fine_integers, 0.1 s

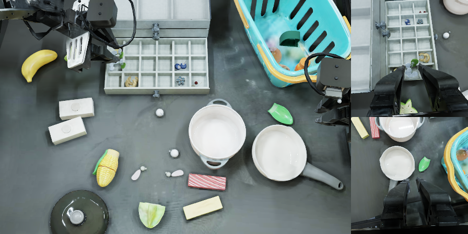R 23 -273 146, 7 45 -89, 99 -16 0, 11. L 194 121 73, 0 -63 -77, -100 0 -1, 24. Camera -254 -2 850, 36 -1 -93, 0 -100 1
2350,-27294,14650,-21225,-18088,-5154,1107,19437,12053,7287,18207,-18291,6579,2417

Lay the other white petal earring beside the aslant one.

2349,-27301,14636,-21235,-18099,-5138,1060,19503,12171,7139,18261,-18247,6555,0
